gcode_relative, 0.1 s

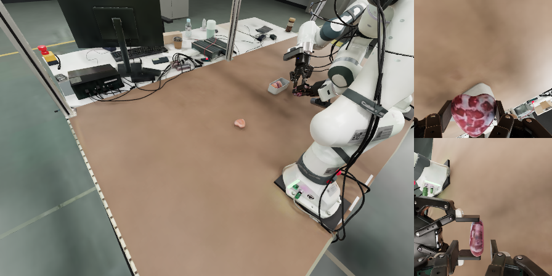R 344 85 140, -52 54 -66, 73 -13 -67, 48. L 321 110 112, 73 -13 -67, 46 82 35, 61. Camera -2 1097 673, 48 -46 -75, -63 -78 8

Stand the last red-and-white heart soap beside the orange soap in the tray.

T1 G91 G1 X-0.9 Y1.0 Z-1.2 A0.0 B0.0 C0.0 S36.2
T2 G91 G1 X0.0 Y0.0 Z0.0 A0.0 B0.0 C0.0 S21.1
